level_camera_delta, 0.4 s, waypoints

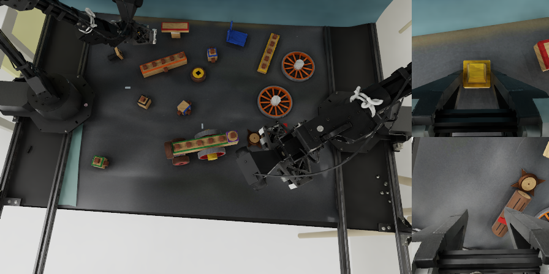R 180 641 122, -2 100 -2, -44 0 90, 43. L -222 782 617, 15 71 69, 97 1 -23, 30. Camera 811, 1 96 27, 100 -1 0

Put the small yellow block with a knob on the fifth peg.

R502508499502499497501 L568435489503527491470
